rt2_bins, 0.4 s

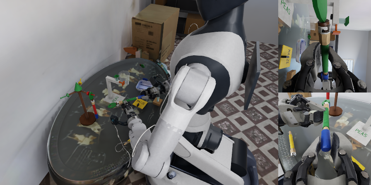R 302 -3 175, 69 69 -20, 71 -71 0, 19. L 378 82 164, 77 -64 0, 6 8 100, 14. Camera -47 700 958, 34 -64 -69, -89 -47 0

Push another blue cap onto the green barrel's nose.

0 131 131 127 128 128 128 255 128 128 128 128 128 128 255
